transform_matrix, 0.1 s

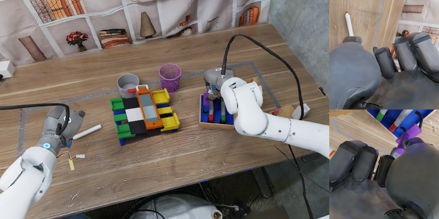R 552 -219 129, 6 -3 -100, -92 39 -7, 13, tips -31 -158 224, -28 -178 225, -10 -145 131, 11 -149 125, 27 -153 115. L 510 259 182, 48 25 -84, 83 -45 34, 34, tips -29 144 235, -29 185 235, -4 146 139, 19 148 135, 33 153 123. Camera 48 86 875, 53 -15 -83, -27 -96 0
right matrix: -0.395 -0.917 0.065 0.552 -0.919 0.393 -0.033 -0.219 0.005 -0.073 -0.997 0.129; gripper: 0.013; thumb: -0.031 -0.158 0.224; index: -0.028 -0.178 0.225; middle: -0.010 -0.145 0.131; ring: 0.011 -0.149 0.125; little: 0.027 -0.153 0.115
left matrix: 0.292 0.828 0.480 0.510 0.858 -0.448 0.251 0.259 0.422 0.339 -0.841 0.182; gripper: 0.034; thumb: -0.029 0.144 0.235; index: -0.029 0.185 0.235; middle: -0.004 0.146 0.139; ring: 0.019 0.148 0.135; little: 0.033 0.153 0.123

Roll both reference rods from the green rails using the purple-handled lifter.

right matrix: -0.395 -0.917 0.059 0.550 -0.919 0.394 -0.033 -0.218 0.007 -0.068 -0.998 0.111; gripper: 0.000
left matrix: 0.292 0.828 0.479 0.510 0.858 -0.448 0.251 0.259 0.422 0.338 -0.842 0.182; gripper: 0.035
